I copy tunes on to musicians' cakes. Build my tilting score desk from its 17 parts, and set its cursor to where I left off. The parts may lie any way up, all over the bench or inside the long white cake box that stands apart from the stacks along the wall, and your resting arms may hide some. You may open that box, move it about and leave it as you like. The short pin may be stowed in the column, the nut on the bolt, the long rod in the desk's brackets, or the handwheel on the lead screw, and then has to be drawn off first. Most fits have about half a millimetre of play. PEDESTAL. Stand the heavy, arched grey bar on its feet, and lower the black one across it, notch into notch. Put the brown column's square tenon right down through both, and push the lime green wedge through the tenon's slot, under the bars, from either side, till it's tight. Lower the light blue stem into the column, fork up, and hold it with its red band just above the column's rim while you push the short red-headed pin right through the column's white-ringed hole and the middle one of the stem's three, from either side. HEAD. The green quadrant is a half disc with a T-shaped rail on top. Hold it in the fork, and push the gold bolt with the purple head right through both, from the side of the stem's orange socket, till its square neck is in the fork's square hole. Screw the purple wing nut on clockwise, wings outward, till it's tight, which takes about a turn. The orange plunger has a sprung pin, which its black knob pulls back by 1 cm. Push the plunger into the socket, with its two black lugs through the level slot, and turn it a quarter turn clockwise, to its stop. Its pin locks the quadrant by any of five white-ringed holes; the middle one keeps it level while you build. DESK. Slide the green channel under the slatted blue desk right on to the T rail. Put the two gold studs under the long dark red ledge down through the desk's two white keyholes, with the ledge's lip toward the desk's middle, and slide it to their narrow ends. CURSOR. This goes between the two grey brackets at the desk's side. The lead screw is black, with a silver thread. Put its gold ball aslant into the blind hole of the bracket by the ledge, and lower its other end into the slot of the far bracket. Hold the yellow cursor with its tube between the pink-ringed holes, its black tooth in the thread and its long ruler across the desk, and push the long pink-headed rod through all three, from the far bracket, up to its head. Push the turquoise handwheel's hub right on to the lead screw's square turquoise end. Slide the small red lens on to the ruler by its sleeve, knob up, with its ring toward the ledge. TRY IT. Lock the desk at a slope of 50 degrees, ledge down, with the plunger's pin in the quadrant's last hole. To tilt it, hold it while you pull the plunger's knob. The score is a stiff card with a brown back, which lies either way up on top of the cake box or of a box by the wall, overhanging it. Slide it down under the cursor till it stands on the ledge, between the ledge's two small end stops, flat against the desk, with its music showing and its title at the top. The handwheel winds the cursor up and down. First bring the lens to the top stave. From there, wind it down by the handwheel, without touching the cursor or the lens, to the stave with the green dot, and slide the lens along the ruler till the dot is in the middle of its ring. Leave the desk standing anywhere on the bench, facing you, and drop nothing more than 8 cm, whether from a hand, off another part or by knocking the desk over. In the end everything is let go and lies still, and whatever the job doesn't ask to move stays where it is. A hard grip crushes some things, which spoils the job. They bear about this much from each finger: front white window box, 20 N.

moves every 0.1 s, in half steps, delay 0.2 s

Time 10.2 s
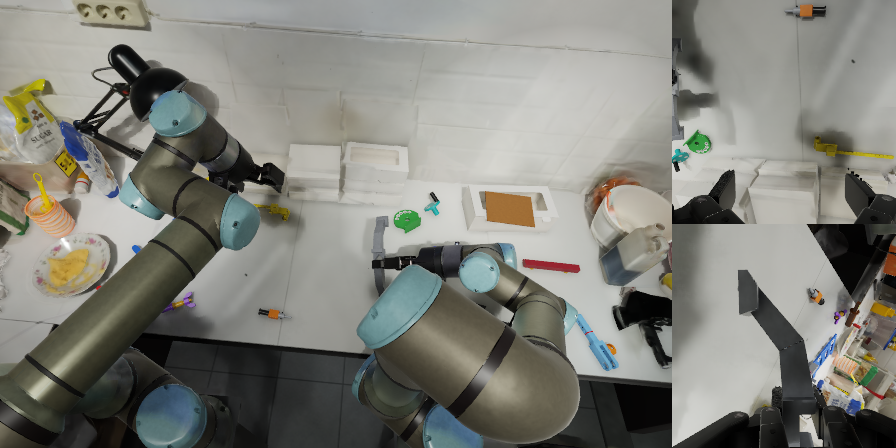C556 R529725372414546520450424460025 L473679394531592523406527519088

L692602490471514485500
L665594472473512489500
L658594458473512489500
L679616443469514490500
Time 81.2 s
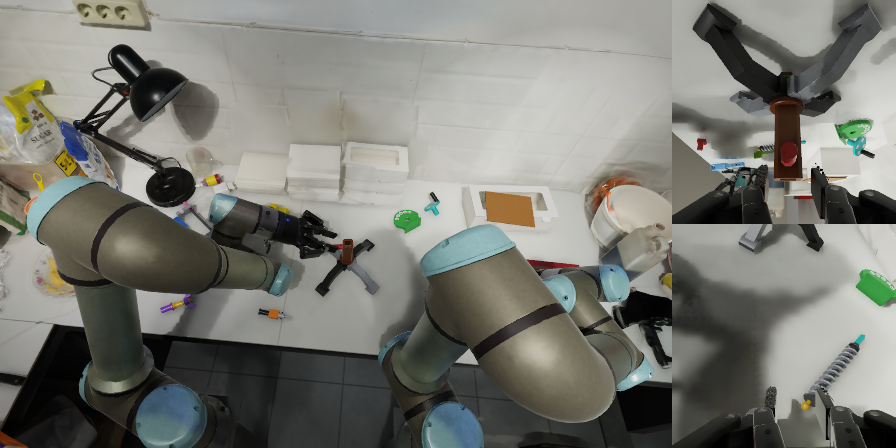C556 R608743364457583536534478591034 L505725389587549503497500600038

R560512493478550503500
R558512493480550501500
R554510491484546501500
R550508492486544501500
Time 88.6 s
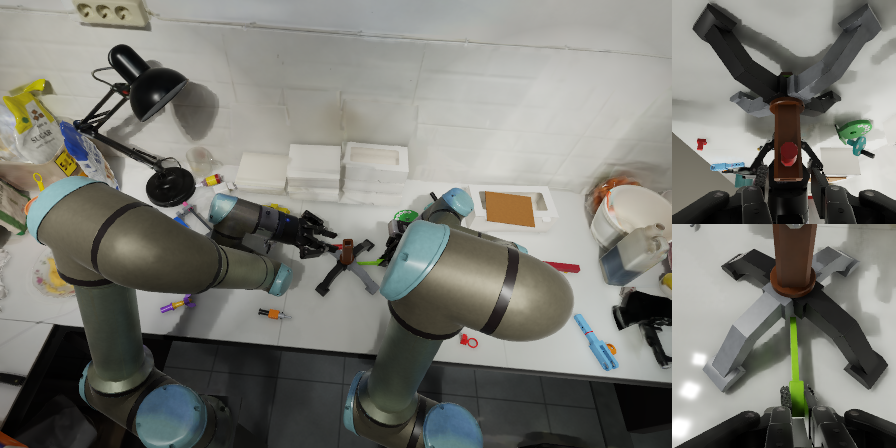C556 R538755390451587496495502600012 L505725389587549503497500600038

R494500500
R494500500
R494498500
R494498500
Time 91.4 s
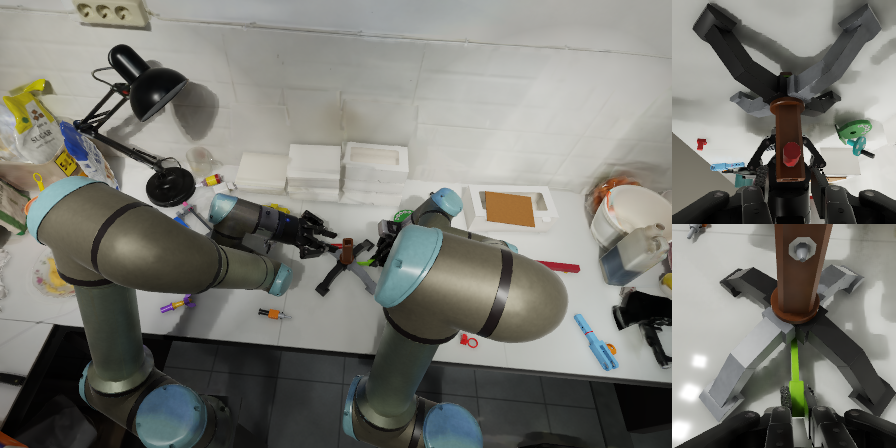C556 R531755389451587496495502600012 L505725389587549503497500600038

R494500500
R494500500
R496500500
R494500500
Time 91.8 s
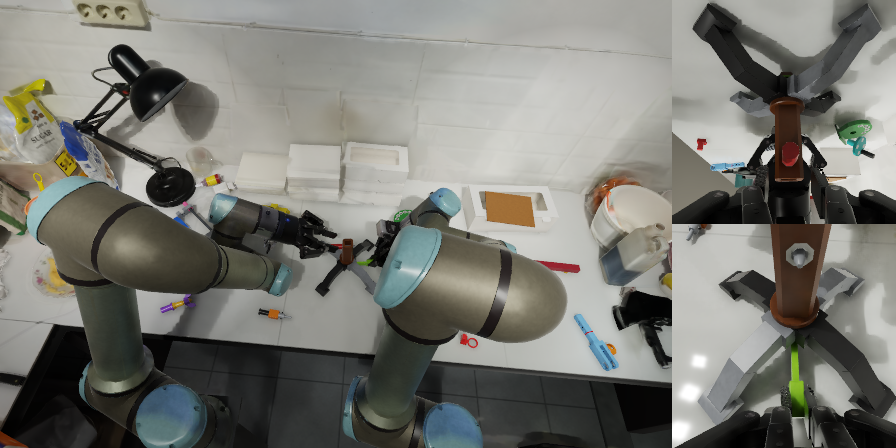C556 R530755389451587496495502600012 L505725389587549503497500600038

R494500500
R494500498
hold
R496500500
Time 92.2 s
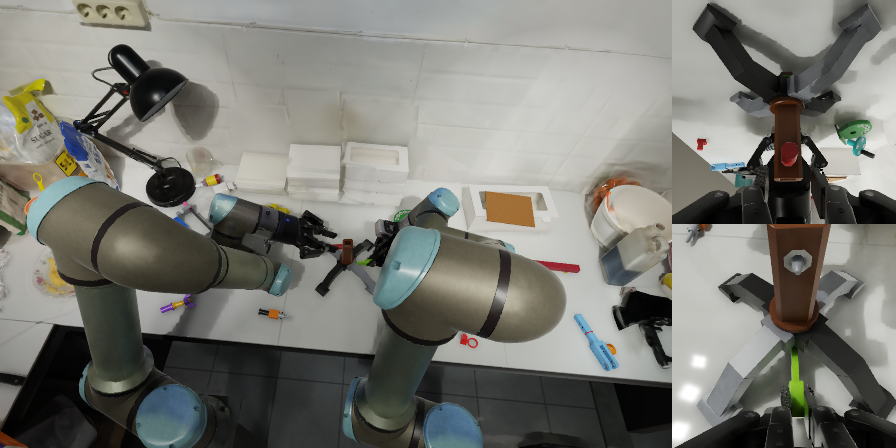C556 R529755389451587496495502600012 L505725389587549503497500600038

R496498500
hold
hold
hold
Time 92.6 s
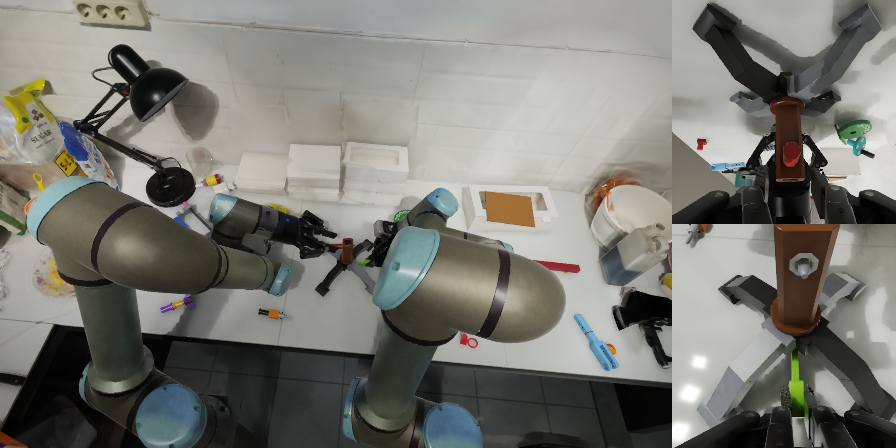C556 R529755389451587496495502600012 L505725389587549503497500600038

hold
R498500500
R496500500
R494500500
R494500500
R494500500
R496500500
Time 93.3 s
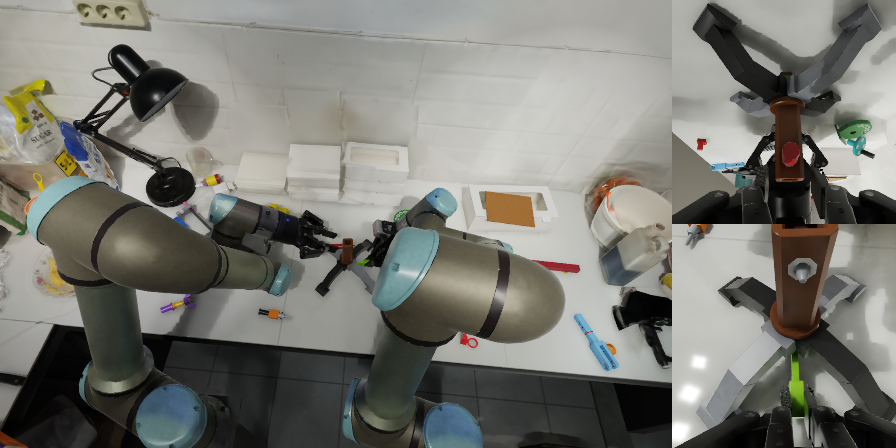C556 R528755389451587496495502600012 L505725389587549503497500600038

R496498500
R494498500
R494498500
R494500500
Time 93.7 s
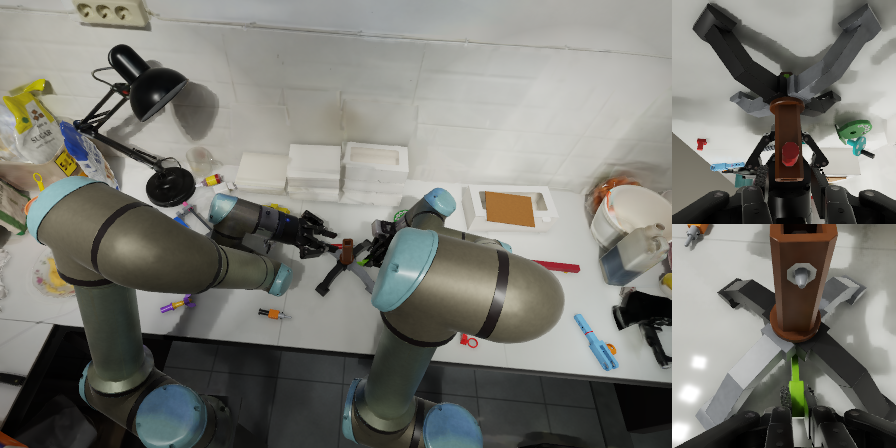C556 R527755389451587496495502600012 L505725389587549503497500600038

R494500500
R494500500
R494500500
R492500498
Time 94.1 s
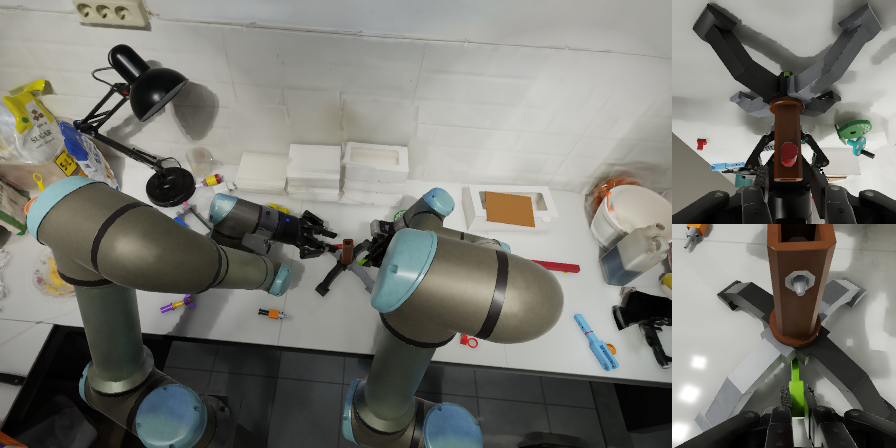C556 R527755389451587496496502600012 L505725389587549503497500600038

R492500498
R494500498
R494500500
R494500500
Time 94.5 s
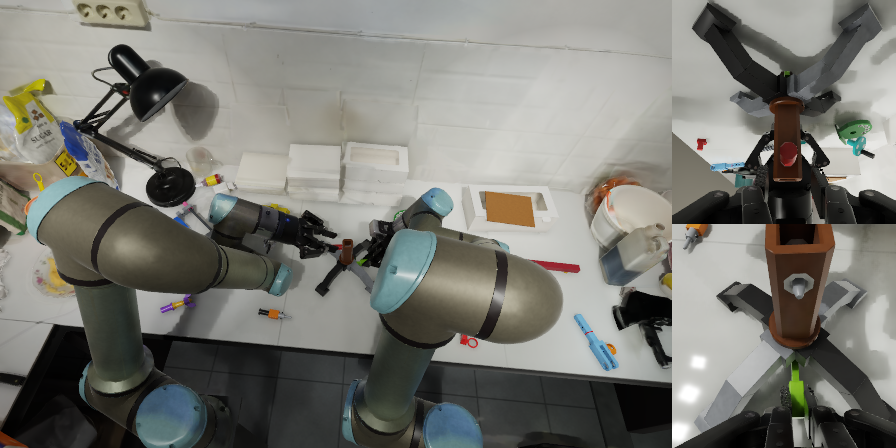C556 R526754389452587496496502600012 L505725389587549503497500600038

R494500500
R494500500
R494500500
R496500500
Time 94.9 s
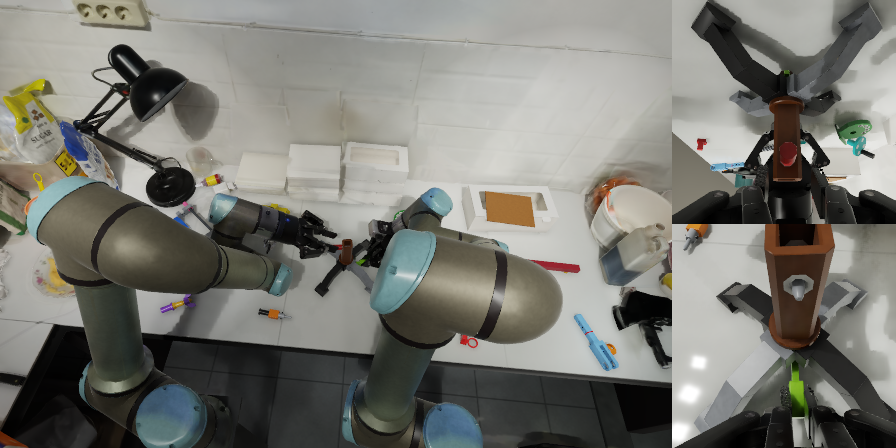C556 R525754389452587496496502600012 L505725389587549503497500600038

hold
hold
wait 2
R498500500500502500514
R498500500500502500510
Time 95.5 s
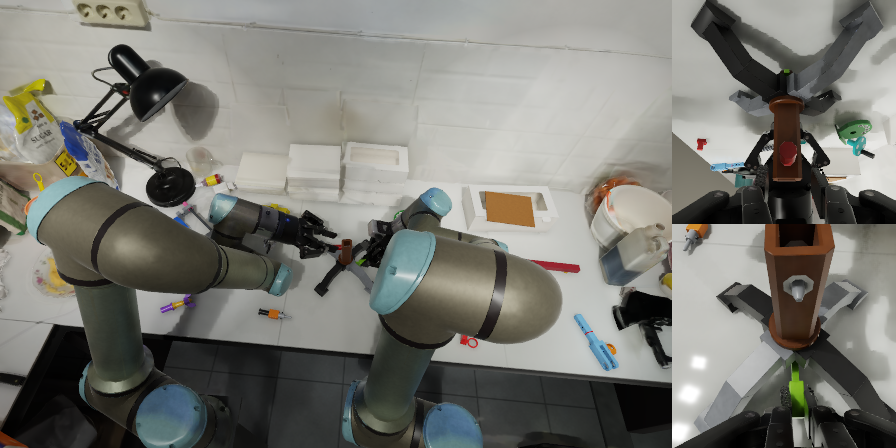C556 R525754389451587496495502600012 L505725389587549503497500600038

R500498500500500500510
hold
hold
R504500502
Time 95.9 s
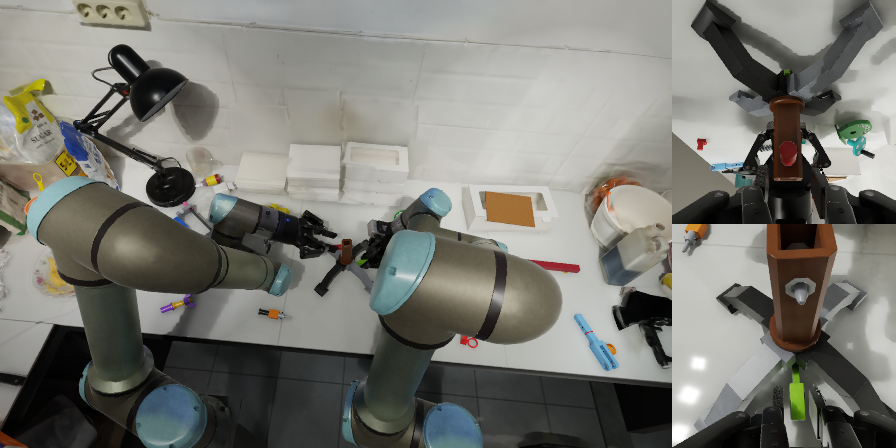C556 R525754389451587496495502600022 L505725389587549503497500600038

R506494502
R510488502
R514474501
R520466501
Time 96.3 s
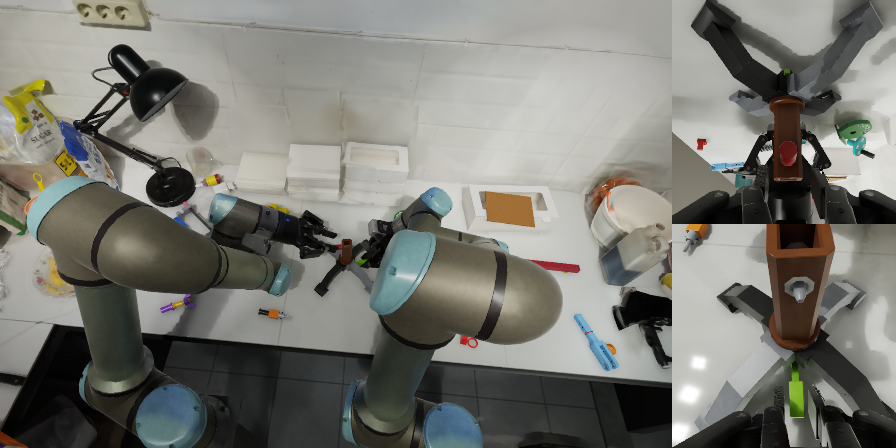C556 R526753389451587496496502600022 L505725389587549503497500600038

R524432503500500500478
R526404503500500500478
R518424503500500500479
R508468500500500500495
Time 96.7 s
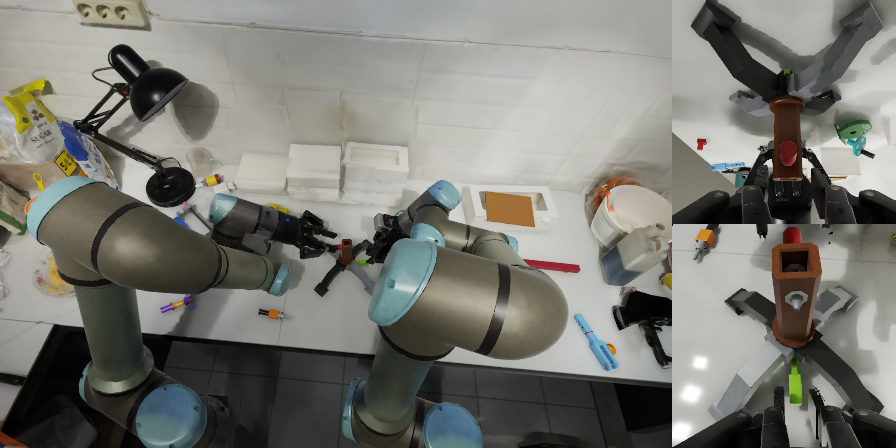C556 R530742390451587496496502600006 L505725389587549503497500600038

hold
hold
R514534501
R536592502504500504500
R544616498504500504500
